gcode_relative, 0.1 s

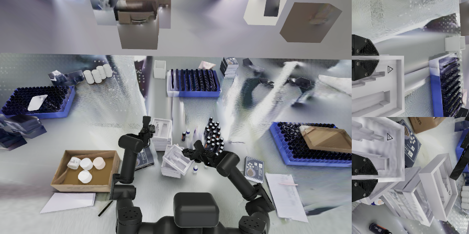R 522 15 236, 46 68 -57, 83 -56 -1, 8. L 680 263 279, 82 -5 -57, -6 -100 0, 9. Camera -62 73 1296, 64 2 -77, 7 -100 3

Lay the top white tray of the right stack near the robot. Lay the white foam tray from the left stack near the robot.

T1 G91 G1 X-0.4 Y0.4 Z-0.2 A0.0 B0.0 C0.0 S4.0
T2 G91 G1 X-0.3 Y-0.7 Z-0.1 A0.0 B0.0 C0.0 S3.5
